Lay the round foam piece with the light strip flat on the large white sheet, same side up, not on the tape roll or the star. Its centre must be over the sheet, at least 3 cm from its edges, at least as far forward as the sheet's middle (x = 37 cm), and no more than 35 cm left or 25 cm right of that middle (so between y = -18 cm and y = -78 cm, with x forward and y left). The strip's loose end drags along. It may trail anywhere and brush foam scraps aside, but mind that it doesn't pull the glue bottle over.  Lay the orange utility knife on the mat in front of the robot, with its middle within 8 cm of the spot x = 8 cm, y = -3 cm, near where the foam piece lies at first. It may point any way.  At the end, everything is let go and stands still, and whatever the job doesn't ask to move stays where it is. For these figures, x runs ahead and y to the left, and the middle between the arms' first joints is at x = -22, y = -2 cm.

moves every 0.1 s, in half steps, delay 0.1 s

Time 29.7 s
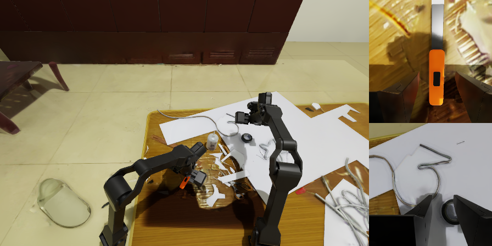C548 R584670408497581559600506497026 L500697338506599513587501450044

L446392472
L442406470
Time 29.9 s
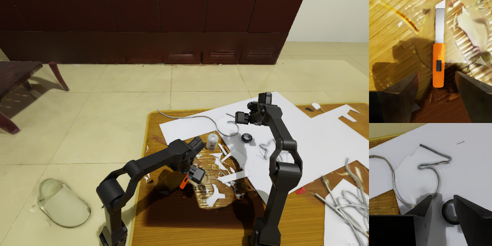C548 R584670408497581559600506497026 L496686336506599513587501451044

L444422470
L458452479
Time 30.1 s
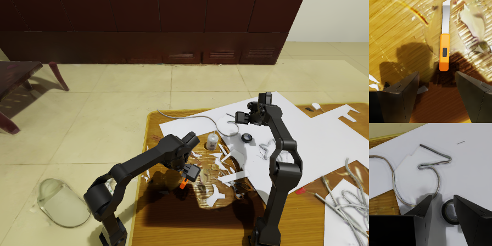C548 R584670408497581559600506497026 L490677333506599513587502451044

L473468486
L487488493
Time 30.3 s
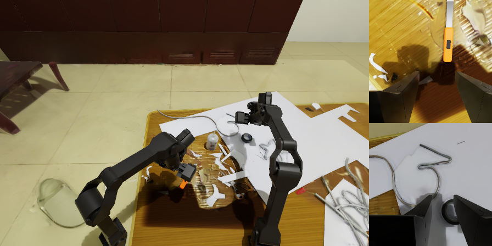C548 R584670408497581559600506497026 L486672332506599513587502451044

L496496498
hold
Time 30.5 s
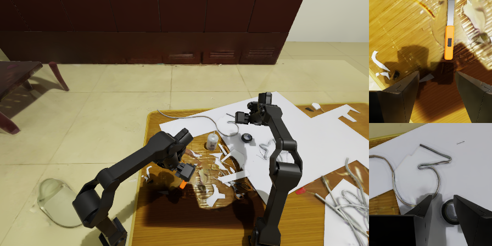C548 R584670408497581559600506497026 L486671331506599513587502451044

hold
hold
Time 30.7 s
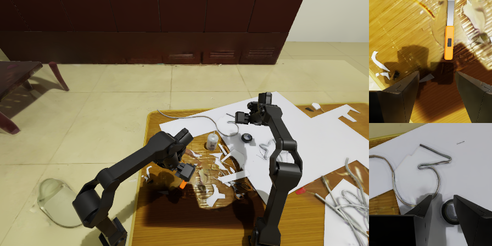C548 R584670408497581559600506497026 L486671331506599513587502451044

hold
hold
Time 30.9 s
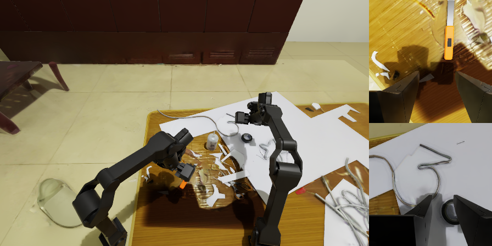C548 R584670408497581559600506497026 L486671331506599513587501451044

hold
hold
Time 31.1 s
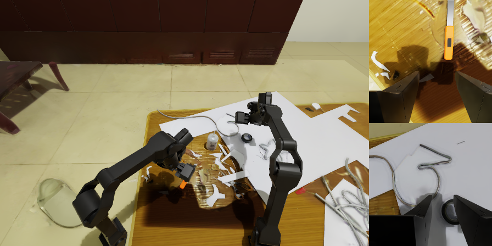C548 R584670408497581559600506497026 L486671331506599513587501450044

hold
hold
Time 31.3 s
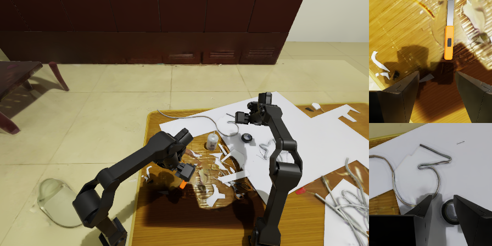C548 R584670408497581559600506497026 L486671331506599513587501450044

hold
hold
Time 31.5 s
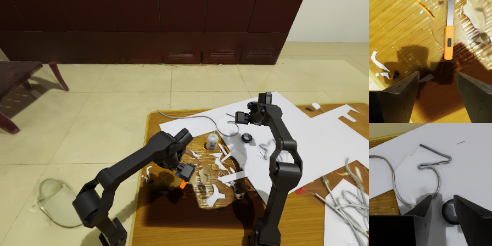C548 R584670408497581559600506497026 L486671331506599513587501450044

hold
hold
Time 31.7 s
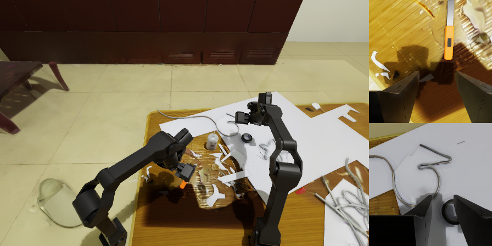C548 R584670408497581559600506497026 L486671331506599513587501450044

done
